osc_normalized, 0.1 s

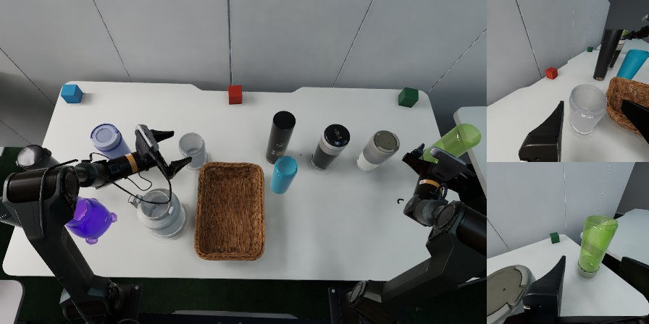R 382 -564 171, 79 -54 -28, -57 -82 -3, 95. L 416 178 136, 54 -78 -31, -83 -56 -2, 97. Camera 5 1 923, 42 -2 -91, 1 -100 2

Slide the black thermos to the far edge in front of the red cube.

[-0.021, 0.077, 0.016, 0.011, 0.010, 0.044, -0.94, 0.004, -0.059, 0.022, 0.012, 0.000, -0.023, -1.00]
